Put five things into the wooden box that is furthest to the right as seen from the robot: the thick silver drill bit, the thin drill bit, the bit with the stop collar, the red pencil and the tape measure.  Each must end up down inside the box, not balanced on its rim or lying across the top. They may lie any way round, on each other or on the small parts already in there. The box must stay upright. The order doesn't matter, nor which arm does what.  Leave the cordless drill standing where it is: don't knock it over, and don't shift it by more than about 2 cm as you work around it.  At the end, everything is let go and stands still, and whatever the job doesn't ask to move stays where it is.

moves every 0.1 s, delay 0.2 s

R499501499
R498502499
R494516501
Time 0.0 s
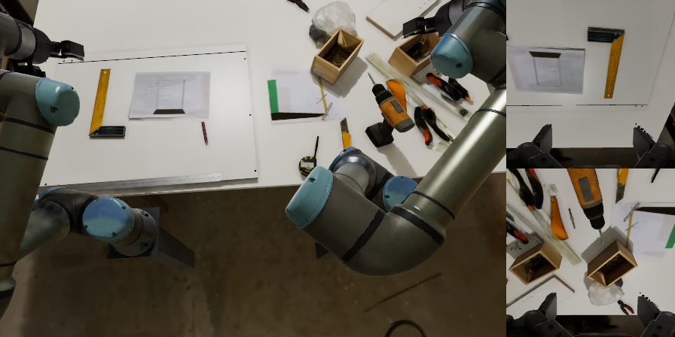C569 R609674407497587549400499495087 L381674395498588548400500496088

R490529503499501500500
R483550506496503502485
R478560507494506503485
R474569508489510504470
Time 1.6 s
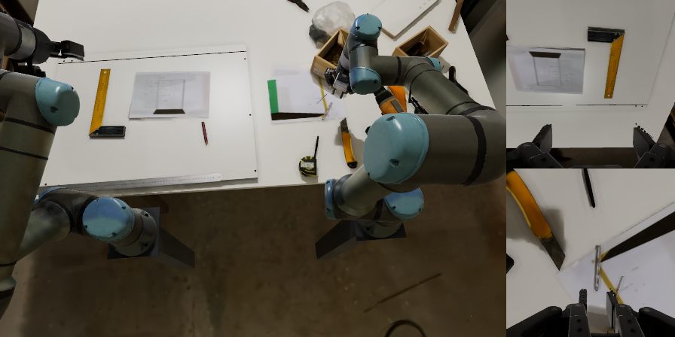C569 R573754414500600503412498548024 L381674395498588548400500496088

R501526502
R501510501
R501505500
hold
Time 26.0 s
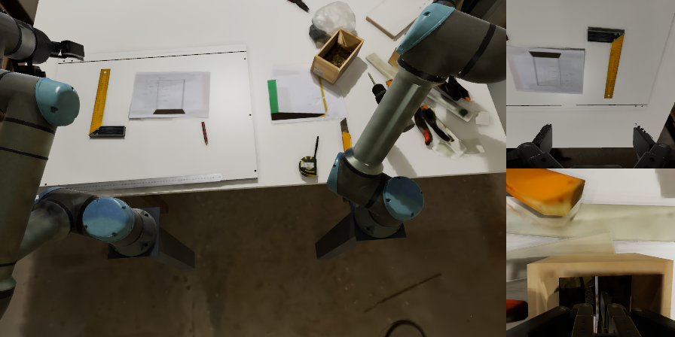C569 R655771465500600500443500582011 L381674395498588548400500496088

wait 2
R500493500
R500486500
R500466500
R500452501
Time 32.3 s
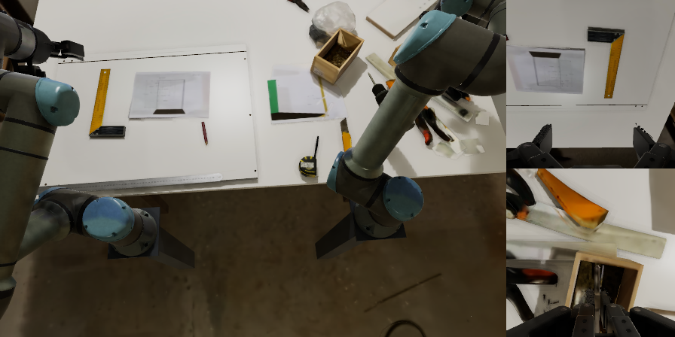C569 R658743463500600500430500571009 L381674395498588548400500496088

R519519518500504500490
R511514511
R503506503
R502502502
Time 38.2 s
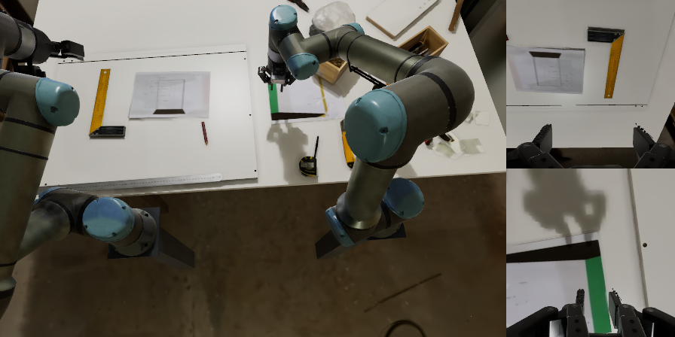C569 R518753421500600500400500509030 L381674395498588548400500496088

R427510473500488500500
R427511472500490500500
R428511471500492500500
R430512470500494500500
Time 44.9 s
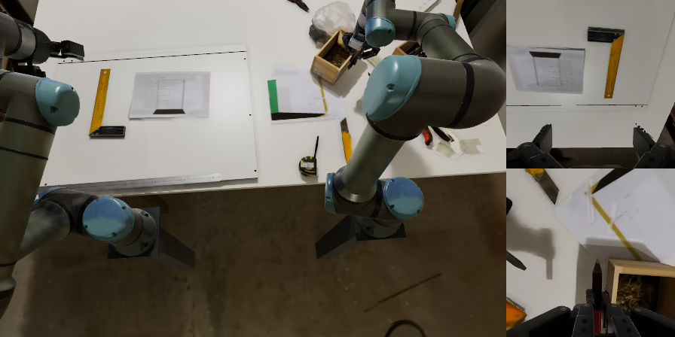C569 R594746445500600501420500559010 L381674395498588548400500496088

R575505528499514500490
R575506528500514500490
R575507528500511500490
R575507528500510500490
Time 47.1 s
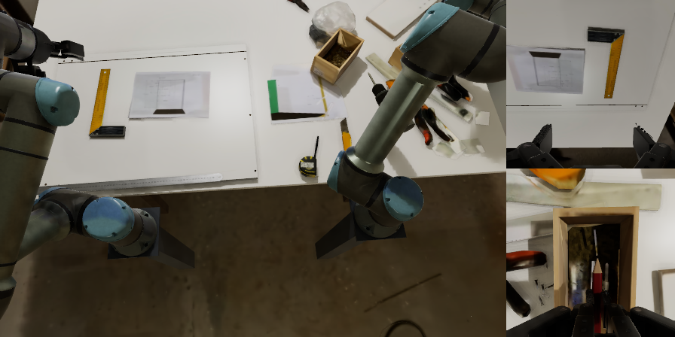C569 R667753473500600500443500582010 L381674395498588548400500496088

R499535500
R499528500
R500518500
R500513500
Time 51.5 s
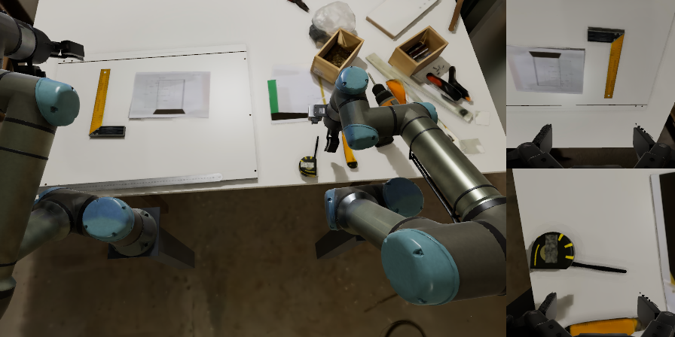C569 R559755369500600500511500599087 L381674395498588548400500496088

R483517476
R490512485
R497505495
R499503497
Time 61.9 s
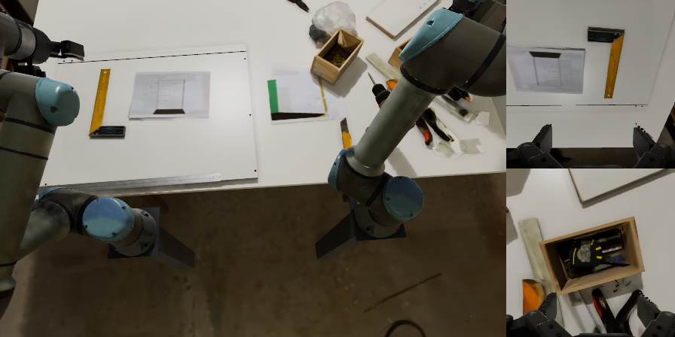C569 R667731461500600500595500532087 L381674395498588548400500496088

hold
hold
hold
hold
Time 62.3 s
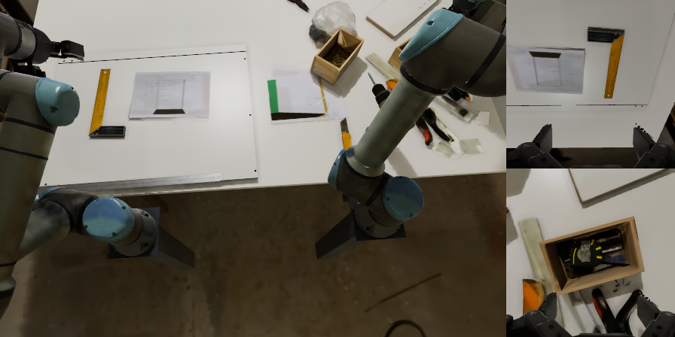C569 R666731461500600500595500532087 L381674395498588548400500496088

hold
hold
hold
hold
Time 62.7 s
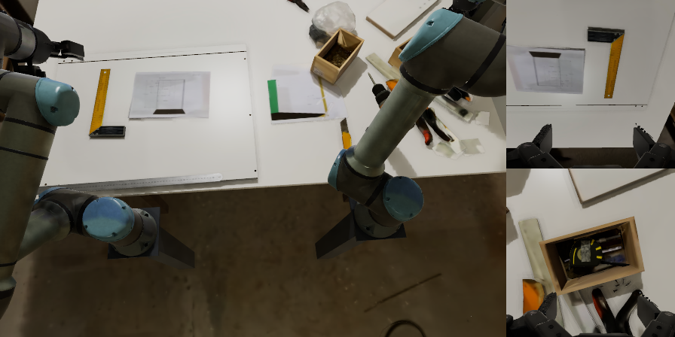C569 R666731461500600500595500532087 L381674395498588548400500496088

hold
hold
hold
hold
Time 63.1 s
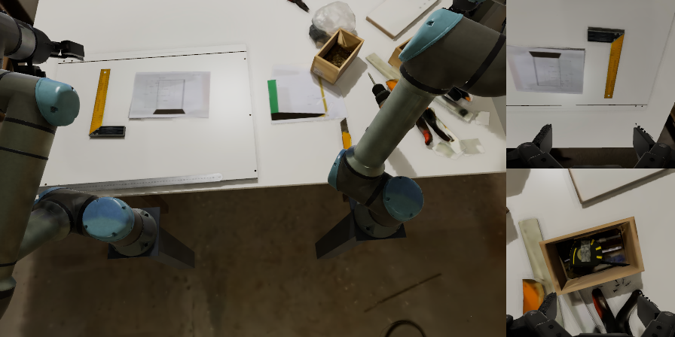C569 R666731461500600500595500532087 L381674395498588548400500496088

done
